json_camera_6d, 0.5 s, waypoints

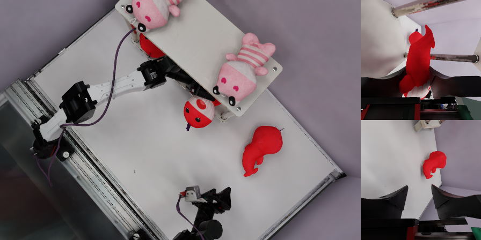R 145 259 1059, 32 -77 54, 64 -25 -73, 68. L 106 -88 1028, 92 31 25, 19 22 -96, 57. Camera 1191, 0 -6 -100
{"right": {"position": [0.145, 0.259, 1.059], "rotation": [-0.699, -0.583, -0.415, 0.638, -0.246, -0.729], "gripper": 0.068}, "left": {"position": [0.106, -0.088, 1.028], "rotation": [0.356, -0.923, -0.146, 0.187, 0.223, -0.957], "gripper": 0.057}}

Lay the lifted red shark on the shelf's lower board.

{"right": {"position": [0.198, 0.246, 1.078], "rotation": [-0.520, -0.792, -0.319, 0.619, -0.092, -0.780], "gripper": 0.069}, "left": {"position": [0.143, -0.120, 1.053], "rotation": [0.252, -0.960, -0.121, 0.249, 0.185, -0.951], "gripper": 0.018}}
